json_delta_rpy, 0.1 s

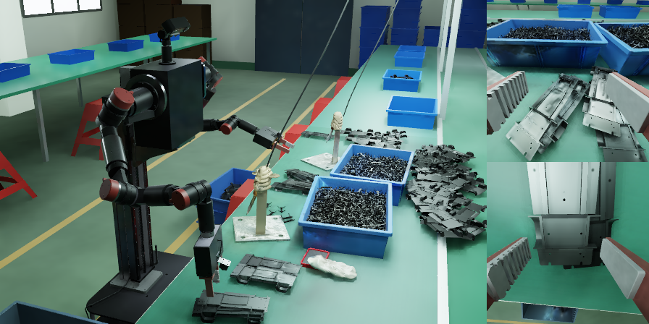R 448 -625 77, 8 0 -100, 17 -99 1, 64. L 394 395 160, 93 -3 -36, -3 -100 0, 70. Camera 943 -1740 894, -32 88 -34, 94 34 0

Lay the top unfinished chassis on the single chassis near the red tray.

{"right": {"position": {"x": 2.6, "y": -0.6, "z": -7.9}, "rotation": {"roll": 0.3, "pitch": -0.6, "yaw": 0.0}, "grip": 0.92}}
